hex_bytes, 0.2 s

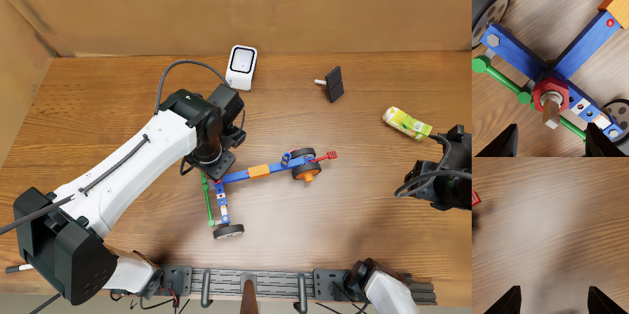R 350 519 151, 9 94 33, 96 1 -27, 47. L -82 590 213, -1 100 0, 80 0 -61, 44. Camera 748, -4 92 38, 100 5 0

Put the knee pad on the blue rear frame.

91F79A8C48AF8F173C1EF7FD8027F78008008008F8
